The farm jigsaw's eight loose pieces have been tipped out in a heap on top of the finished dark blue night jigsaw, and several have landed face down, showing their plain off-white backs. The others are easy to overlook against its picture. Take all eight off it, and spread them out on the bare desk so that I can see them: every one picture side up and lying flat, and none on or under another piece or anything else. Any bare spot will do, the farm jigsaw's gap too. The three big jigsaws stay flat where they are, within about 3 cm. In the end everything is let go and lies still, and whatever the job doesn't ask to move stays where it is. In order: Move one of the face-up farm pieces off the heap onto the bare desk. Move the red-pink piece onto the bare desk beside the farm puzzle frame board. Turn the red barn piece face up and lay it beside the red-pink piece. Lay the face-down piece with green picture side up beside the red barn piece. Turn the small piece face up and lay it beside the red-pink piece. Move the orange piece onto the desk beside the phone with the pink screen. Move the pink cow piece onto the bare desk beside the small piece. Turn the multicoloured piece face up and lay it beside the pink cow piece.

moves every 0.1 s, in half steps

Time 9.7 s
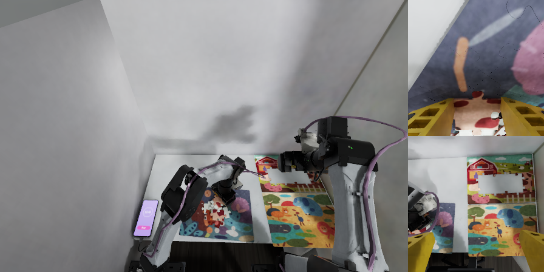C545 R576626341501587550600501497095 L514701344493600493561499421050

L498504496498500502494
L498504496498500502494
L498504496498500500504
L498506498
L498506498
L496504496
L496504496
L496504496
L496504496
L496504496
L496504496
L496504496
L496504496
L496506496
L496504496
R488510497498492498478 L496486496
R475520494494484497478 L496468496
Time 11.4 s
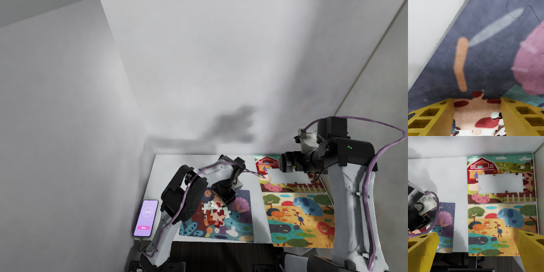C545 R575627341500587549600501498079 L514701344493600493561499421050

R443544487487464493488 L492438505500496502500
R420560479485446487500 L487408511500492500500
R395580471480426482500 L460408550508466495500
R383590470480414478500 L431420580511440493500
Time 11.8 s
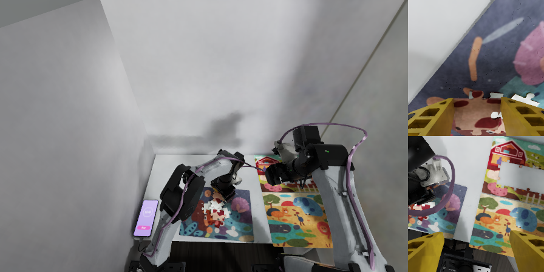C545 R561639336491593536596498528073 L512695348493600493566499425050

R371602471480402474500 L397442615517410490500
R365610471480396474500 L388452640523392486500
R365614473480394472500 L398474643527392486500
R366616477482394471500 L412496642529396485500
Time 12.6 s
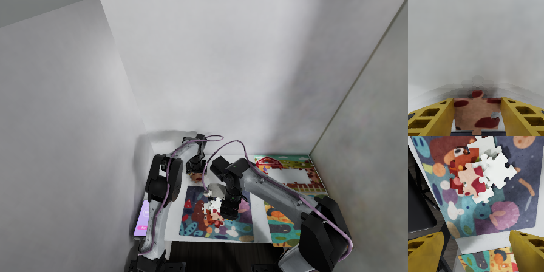C545 R519673325497600502526499597073 L485700378501600505600499494050

R456576498497458488500 L509506511508490495500
R478566500499474494500 L509496509506494496500
R494550503502486496500 L509492509506496497500
R498538502502492498500 L509492509506496497500
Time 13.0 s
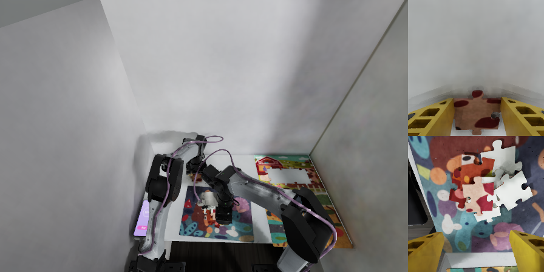C545 R514684325500600500510500600073 L485701379501600506600499496050

R498524500500494498500 L511492509506496497500
R500516498500494496500 L509492509506496497500
R502510496498494496500 L509492509506496496500
R503510494497496494500 L509494509506496496500
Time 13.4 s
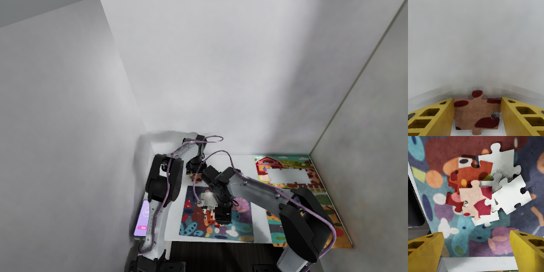C545 R513686326499600502509498600073 L485701379501600506600499497050

R505510492496496494500 L509492509506496496500
R505510492496496494500 L511492509506496497500
R505508492496496494500 L511492509506498497500
R505508492496496494500 L511492509506498497500
R505508492496496494500 L509492509506496497500
R505508492496496494500 L509492509506496497500
R505508492496496494500 L509492509506496496500
R505506492496496494500 L509492509506498496500
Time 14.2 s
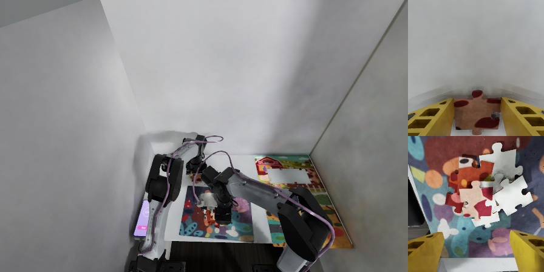C545 R513686325500600501508499600073 L485701379501600506600499497050

R503504494 L509492509506498496500
R504502496 L509494507506498497500
R504500496 L509492509506498497500
R506500496 L509494509506498497500
R504498496 L509492509506498497500
R504498496 L511492509506498497500
R504500496 L509492509506498497500
R504498496 L509492509506498496500
R504498496 L509492509506498496500
R506500496 L511494509506498496500
R504500496 L511492507506498497500
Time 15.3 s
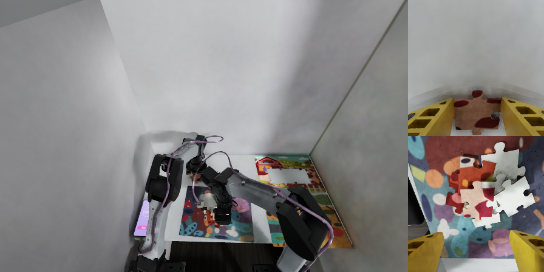C545 R513687325500600501507499600073 L485701379501600506600499497050

R504500496498512500500 L509492509506498497518
R502498496498524500500 L509492509506498497518
R499498494496554502500 L507492507504498498512
R497500492494578504500 L506494503
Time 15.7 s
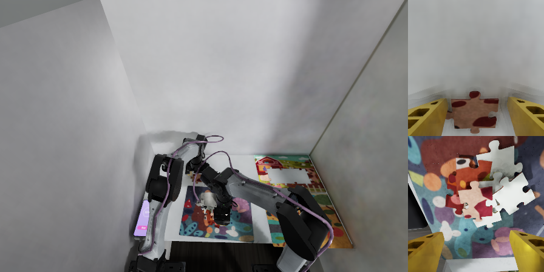C545 R513687325500600501519499598073 L486701379503600507600498497066

R493500491493606509500 L506494503
R489498489491626511500 L506494503
R487498489489640513500 L506494503
R483494491487648515500 L506494503
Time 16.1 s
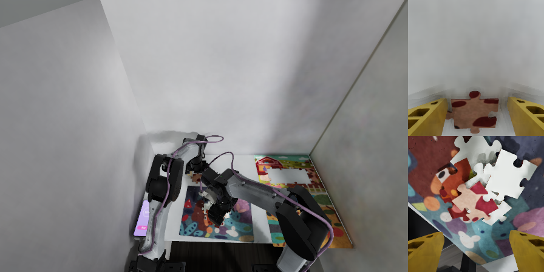C545 R513688323499600498567503574073 L486701379503600507600498497066

R481502494487646515500 L504494504
R479508494487642513500 L502494504
R482518498489622513500 L502494504
R482528502491606513500 L502494504
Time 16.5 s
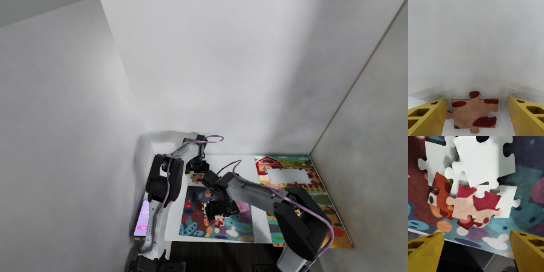C545 R511691322495600494596506527073 L486701379503600507600498497066

R484536505493574511500 L502494504
R487538509497550510500 L502494504
R487534513499530508500 L502494504
R491528511501520506500 L502494504
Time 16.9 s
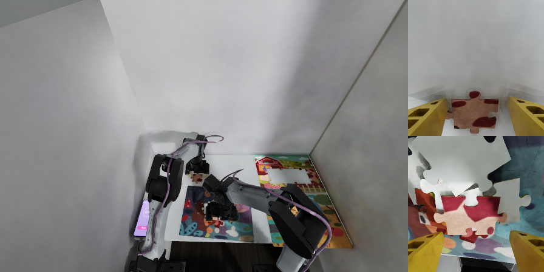C545 R511698321491599494600509499073 L486701379503600507600498498066

R493520511503514506500 L502494504
R495518510503510506500 L502494502
R497514508500508504500 L500496500
R497516508500508504500
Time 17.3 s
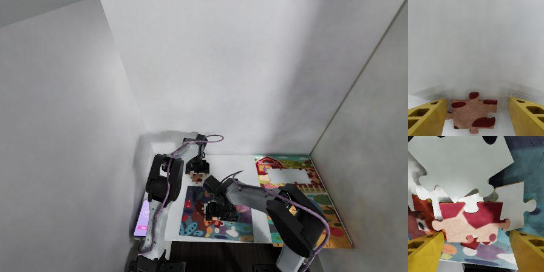C545 R510700321490599494600509496073 L486701380503600508600497498066

R497508508500508504500
R497500506500508504500
R497500506500508504500
R497500506500508504500
R497500506500508504500
R497500506500508504500
R497500506500508504500
R497500506500508504500
R497500506500506504500
R497500506500506504500
R497500506500506504500
R497500506500506504500
R497500506500506504500
R497500506500506504500
R497500506500506504500
R497500506500506504470
R497500506500506504470
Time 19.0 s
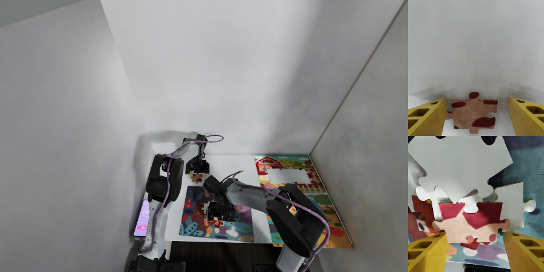C545 R510699321490599495599510496054 L486701380503600508600498498066

R497500506500506504484
R498500504500506502494
R500500502500506502494
R502500502498504500494
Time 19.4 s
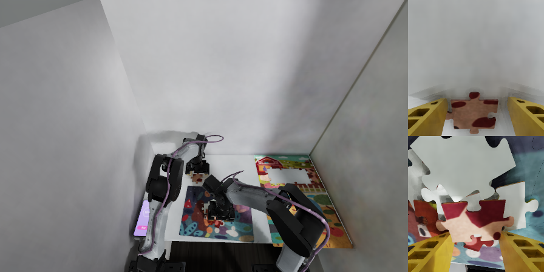C545 R509699322489599495599511495049 L486701380503600507600498498066

R502500500498504500504
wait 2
L500496502
L500496502
L500496502
L502496502
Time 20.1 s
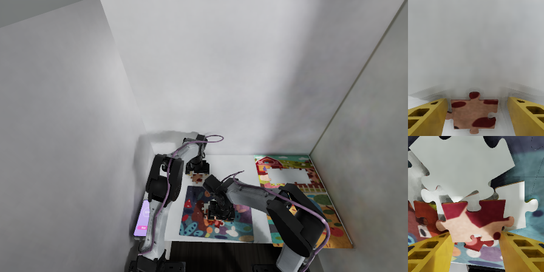C545 R509699322488599495599511493049 L486701380503600507600498498066

L502496502
L502496502
L500496502
L500496502
L500496502
L500496502
R502480500 L500496502
R502460502 L502496502
R507430507 L502496502
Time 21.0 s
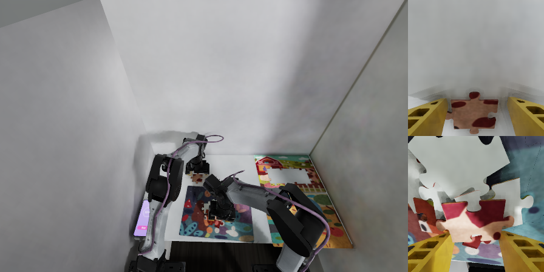C545 R510698322490599493599510492049 L486701380503600507600498498066

R508402517 L500496502
R536412545506496499500 L500496502
R566436567506494496500 L500496502
R607470595503490488500 L502480502
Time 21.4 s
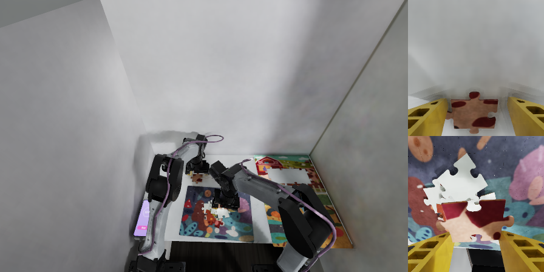C545 R516687331488599496599511488049 L486701380503600508600498498066

R628490613500486482500 L502462502
R637502629502480478500 L511428487502492498506
R640506633502476478500 L522402472500484498506
R627518622502474480500 L544398428496464498500
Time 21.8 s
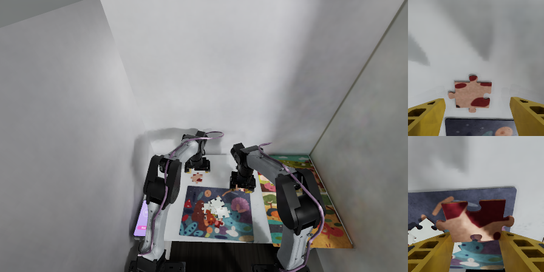C545 R538689353496600495599503486049 L487691378503600509600497502072

R616530611502474482500 L567410390490450497500
R581546573501476484500 L580440353484434499500
R552552548501480488500 L580468333478424502500
R524542526503482492500 L565500350478422504500
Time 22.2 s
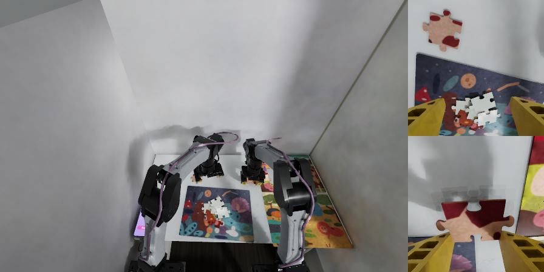C545 R551697363502600492600497491049 L502679356504600506597494525072

R506532522508486495500 L553516373482426506500
R502518518508488495500 L528536423489442507500
R501512510506492496500 L509546461492458505500
R503506508504492496500 L499544492496472504500
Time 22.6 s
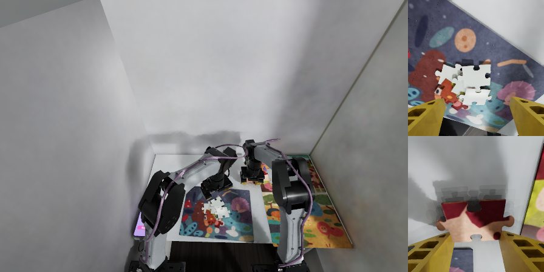C545 R551700365503600495600497494049 L508683342501600500588499547072

R503504506502494496500 L498538502500484502500
R502504504502494496500 L503526506500490502500
R500504504502494496500 L500522502498494502500
R500504504502494496500 L498518502498494502500
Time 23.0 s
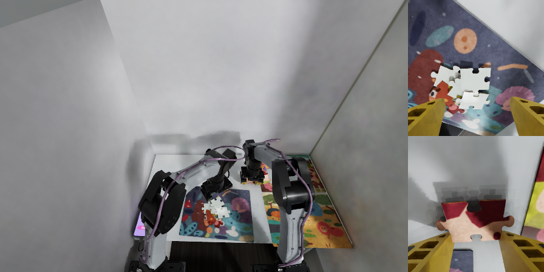C545 R551700365503600495600497494049 L508685343502600501586498551072

R502504502502494496500 L496518500498496504500
R502504502502494496500 L496518498496496504500
R502504502502494496500 L496516498496496504500
R502502502502494496500 L496516498496498504500
R502502502502494496500 L496516498496498504500
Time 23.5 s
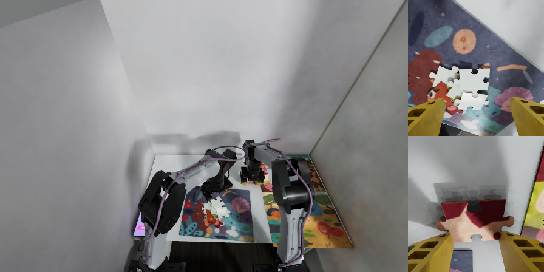C545 R552700365503600495600497495049 L509685343503600501586497551072

R502502502502494496500 L496516498496498504500
R502502502502494496500 L496516498496498504500
L496516498496498504500
L496516498496498504500
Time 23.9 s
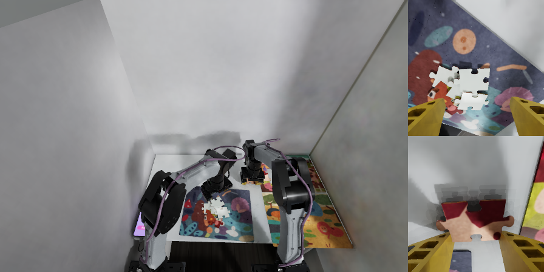C545 R552700365504600495600496495049 L509685343502600501586497551072

L496514498496498504500
L496514498
L496510498
L496506498
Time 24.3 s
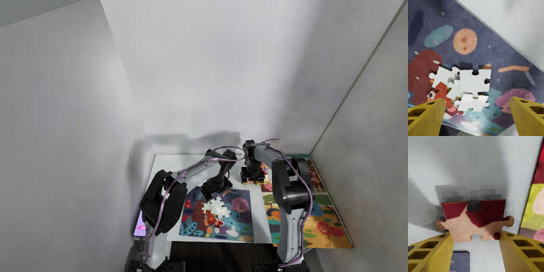C545 R552700365505600495600495496049 L508686343502600500586498552072

L496506498
R496500500 L496506498
L496506498
L496506500
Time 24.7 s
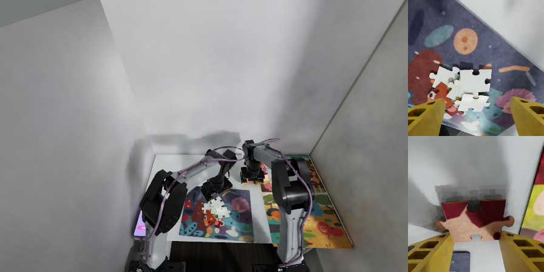C545 R552700365505600496600495497049 L508686343501600500586499552072

L498506500
L498504500
L498504500
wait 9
R500498500500502502519 L498508500496502504500
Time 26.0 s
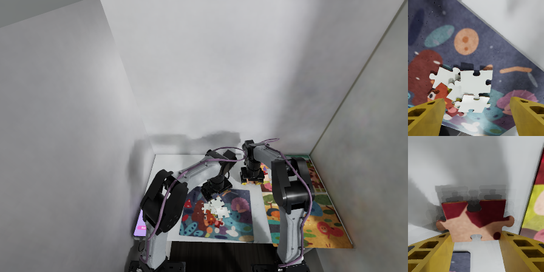C545 R552700365505600496600495497052 L508687343501600499585500552072

R500498500500502502519 L498516500493506507500
R500498500500502502512 L498532502489510509500
R500500500 L500538504489514511500
L503542506493512507500
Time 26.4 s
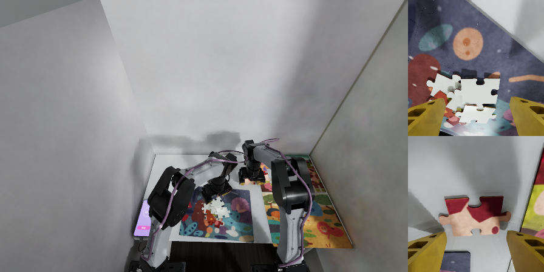C545 R552700365505600496600495497067 L508694342495600493586508550072

L503544506496510502500
L504534506502508500500
L504528506502506498500
L503524506
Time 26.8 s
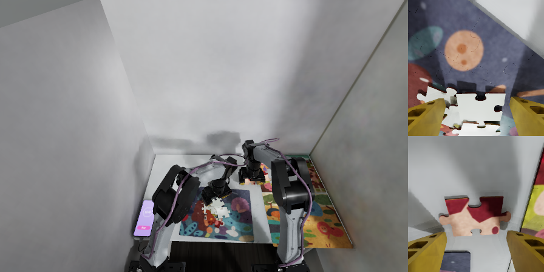C545 R552700365505600496600495497067 L507700342493599492587510548072

L504520506
L502518504
L502520504
L502512504
L502502502
hold
L502504504
L502504504
L502504504
L502504504
L502504504
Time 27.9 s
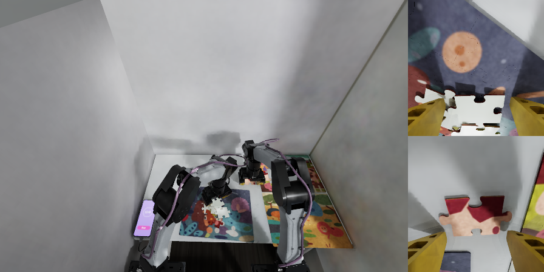C545 R552700365505600496600495497067 L508700343493599492587510547072

L502504504
L502504504
L504504502
L504504502
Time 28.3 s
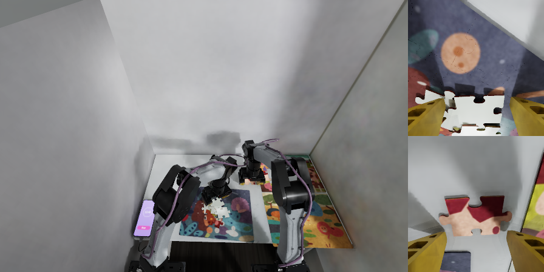C545 R552700365505600496600495497067 L508700343494599492588509546072

hold
hold
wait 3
L500502498500498500471
L500502498500498500471
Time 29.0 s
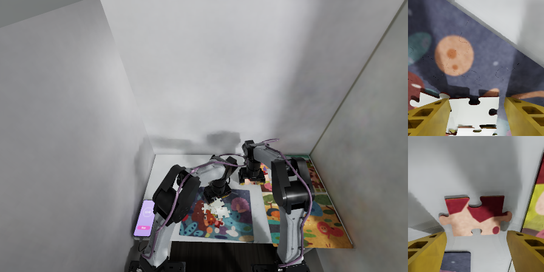C545 R552700365505600496600495497067 L509700344495600494589507546055

L496500494498500502484
L491500491496500504494
L491500491496500504494
L493500491496500504494
L493500491496500504504
L491500491
L493500491
L493500491
L491500491
L491500491
L493500491
L491500491
L493500491
L491500491
L491500491
L491498491
L493500491
R500480500 L491480491
R500460500 L491458491
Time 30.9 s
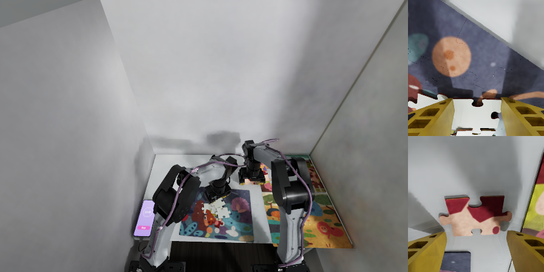C545 R552700365505600495600495497067 L509700344496600494589507546050

R496426502504504504521 L493420493498496498500
R494394504509508509521 L494384497499492494500
R488390499518522523512 L497368508508482471500
R485404489523534534500 L495360514514472451500
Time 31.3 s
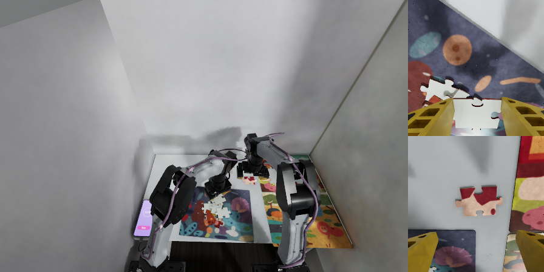C545 R551687366499600502600501492088 L509691345501600495587501549050

R478426480526546550500 L496372522520462426500
R472446480528552564500 L502392528522458410500
R459448489533554579500 L517402539529462393500
R452438502540556591500 L531396554536468381500
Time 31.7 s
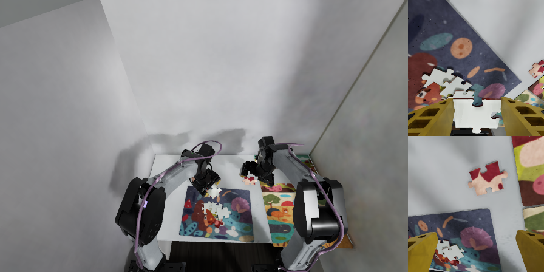C545 R549679358473595517589531467088 L503680348538592508567467566050

R445424509543548601500 L542380567548480375500
R441412515543542607500 L547364574557490373500
R439402517541526609500 L547354574564506382500
R439398513539512609500 L542346571569516392500
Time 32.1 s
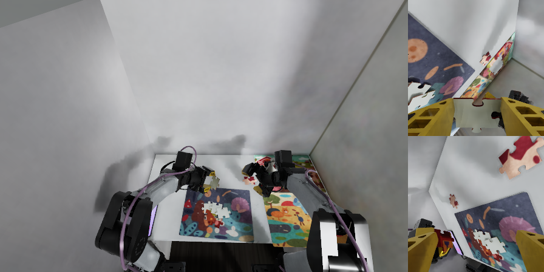C545 R543672354440569541553573456088 L504673356576557529530428563050

R443392509535496601500 L535342561571524410500
R446390503534484595500 L528352548570530426500
R454388500531474582500 L520376528558528447500
R457394492530468568500 L515394515549526462500
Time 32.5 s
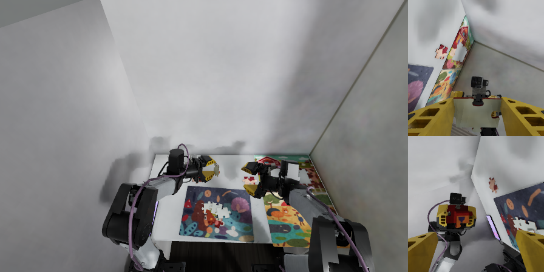C545 R536663353417532546515592463088 L507661365592522533507410542050

R449402496527464552500 L510414501538520475500
R438420497524464540500 L506432496529514483500
R424444506518470527500 L503446494521510490500
R415458511516476519500 L501454494515506493500
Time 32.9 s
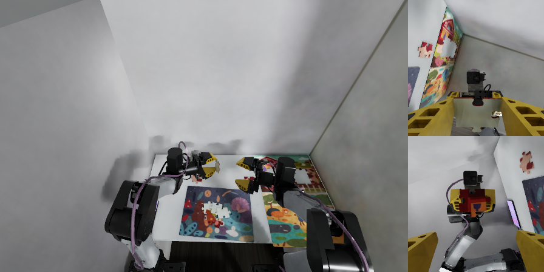C545 R526654353407512534501595469088 L508657365595513530503406534050

R429466516515486511500 L502460496511506493500
R448474523515496507500 L502462496512504495500
R474476524514504503500 L500464496512504495500
R488478525514506501500 L500466496512504495500
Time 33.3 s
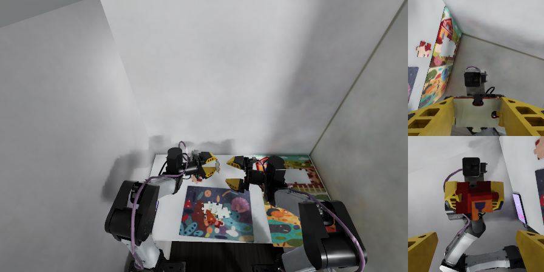C545 R518653353404508529499595470088 L508656365595512529502406533050

R496480522514506501500 L500466496512504495500
R498482520514504501500 L500466496512504495500
R496482518514502501500 L500468496510504495500
R496484518512502501500 L500468496510504495500
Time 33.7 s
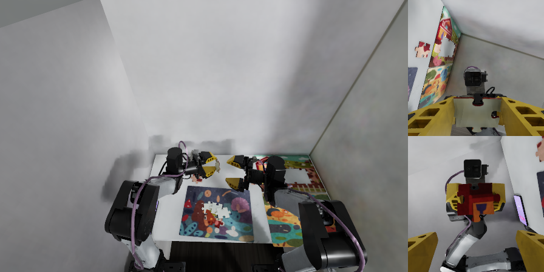C545 R518653353405508530498595470088 L508656365595512530502406533050

R495484516512502499500 L500470496510504497500
R497484516512502499500 L500470496510504497500
R495484516512502499500 L500470496510504497500
R495486516512502499500 L500470496510504497500
R497486516512502499500 L500470496510504497500
R497486516512502499500 L500470496510504497500
R495486516512502499500 L500470496510504497500
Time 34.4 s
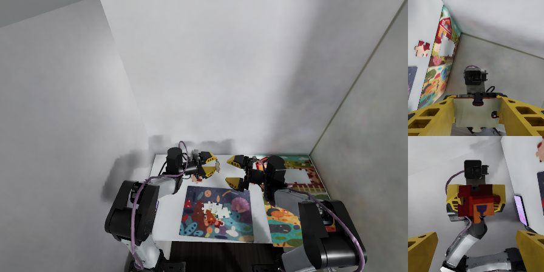C545 R518653353405508530498595470088 L508656365595512529502406533050

R495486516512502499500 L500470498510504497500
R497486516512502499500 L500472498510502497500
R497486516512502499500 L500472500510502497500
R495486516512502499500 L500472500510500497500
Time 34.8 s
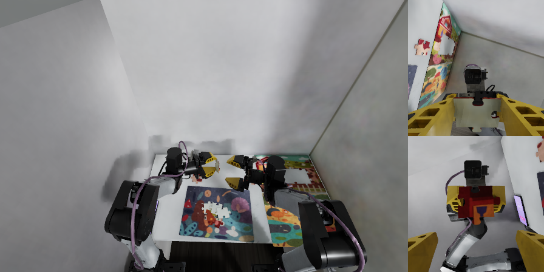C545 R518653353405508530498595470088 L508656365595511528502406533050

R495486516512502499500 L500472500510500497500
R495486514512502499500 L500472502510500497500
R495486514512502499500 L500474500508500497500
R497486514512502499500 L500474500508500497500
R497486514512502499500 L500474500508500497500
R497486514512502499500 L500474500508500497500
R497486514512502499500 L500474500508500497500
R497486514512502499500 L500474500508500497500
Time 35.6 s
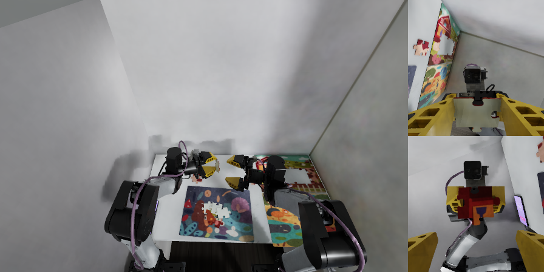C545 R518652354405507530498596471088 L508655365595511528501405532050

R497488514512500499500 L500476500508500497500
R497492510510500499500 L500482502
R499496506506500499500 L500490502
L500494502
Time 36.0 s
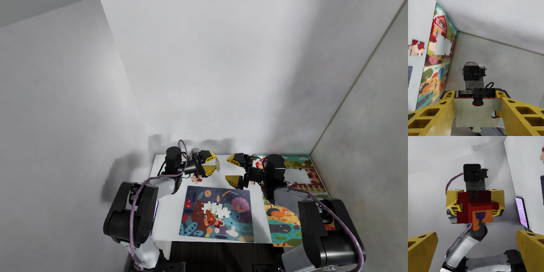C545 R518651355405507530498596473088 L508653365596509528501404529050

L502496502
L500496502
L500496502
L500496502
L500496502
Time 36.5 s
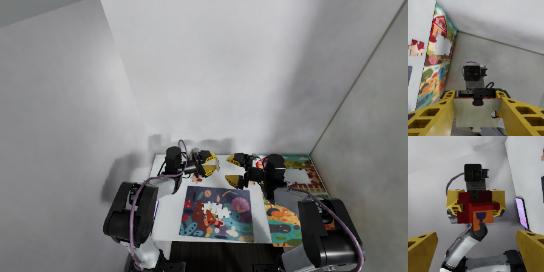C545 R517651355405506530498597474088 L508653365596509528501404529050

L500496502
L500496502
L500496502
L500496502
R490500503 L500496502
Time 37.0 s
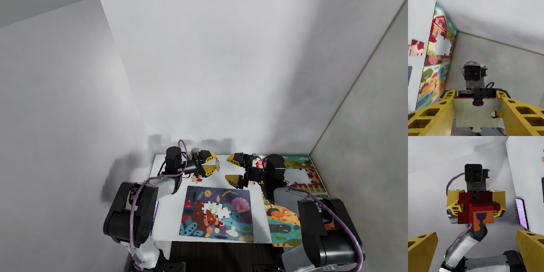C545 R517651355405506530499597475088 L508652365596509528500404529050

R480500506500498500500
R467500511500496500500
R459498514500496500500
R461498513
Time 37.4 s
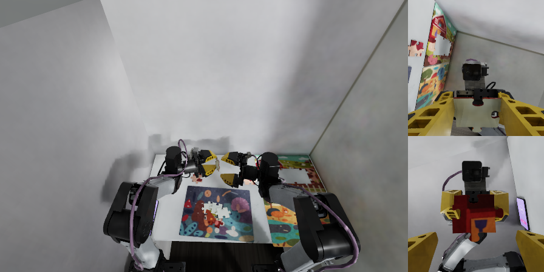C545 R512651356404506527500597476088 L508652365596509528500404529050

R469498513498498500500
R485500509
R497500508
hold
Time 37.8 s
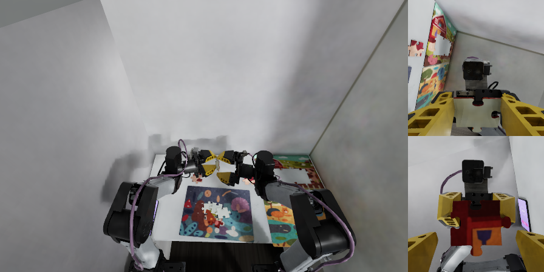C545 R508650358404506526500597477088 L508652365596509528500404529050

hold
hold
R500502502496500500460
R500502502496500500460
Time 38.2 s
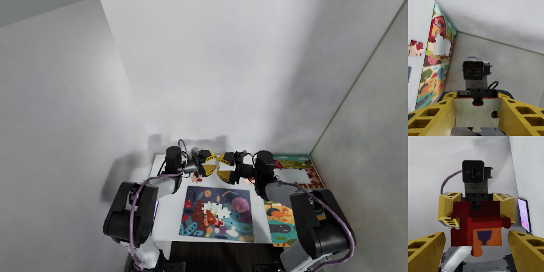C545 R508650358404506526500597477060 L508652365596509528500404529050

R500502500496500500473
R502502500496500500493
R502502500496500500494
R502502500496500500494
